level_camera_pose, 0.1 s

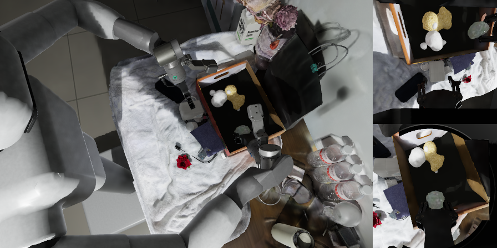R 214 889 237, -7 85 53, 99 0 14, 41. L 11 860 367, 27 95 -18, 30 -26 -92, 71. Camera 969, 0 96 30, 100 0 0
R553722309493585553599500514041 L503715342527595482530474408071

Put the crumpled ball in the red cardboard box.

R553724309493585552599500514072 L503715342527594481530473409072
